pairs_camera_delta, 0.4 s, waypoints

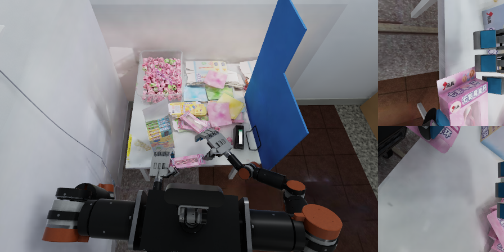R 94 158 1334, -30 55 78, 5 82 -56, 98, tips -101 -48 145, -137 -165 143, -106 -179 141, -81 -200 138. L -94 239 1298, 21 41 89, -45 -77 46, 55, tips -100 57 140, -114 138 143, -77 138 136, -47 148 130. Camera 1311, 2 -50 -86

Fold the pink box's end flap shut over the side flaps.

R: position x=-2 y=+1 z=+2 rotation rx=-0.1 ry=+0.0 rz=+0.0 grip=+3 thumb thumb_x=+1 thumb_y=+0 thumb_z=+0 index index_x=+1 index_y=+1 index_z=+0 middle middle_x=+0 middle_y=+1 middle_z=+0 ring ring_x=+0 ring_y=+1 ring_z=+0 | L: position x=+0 y=+0 z=+0 rotation rx=+0.0 ry=+0.0 rz=+0.1 grip=-1 thumb thumb_x=+0 thumb_y=+0 thumb_z=+0 index index_x=+0 index_y=+1 index_z=+0 ring ring_x=+0 ring_y=+0 ring_z=+0
